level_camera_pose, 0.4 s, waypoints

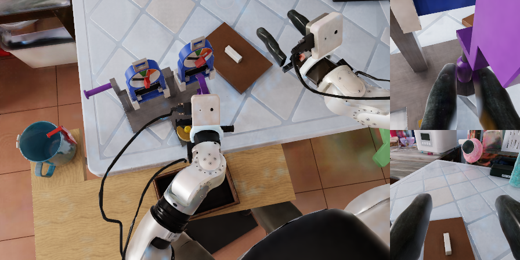R 147 478 315, -54 11 83, 84 1 54, 57. L 10 602 220, -7 43 90, 100 2 7, 14. Camera 680, 0 97 25, 100 0 0
R537620329446511583584501554057 L502651305493543590600502507014

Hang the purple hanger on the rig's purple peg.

R537619329446511583584501554058 L488639292494543590600502505000
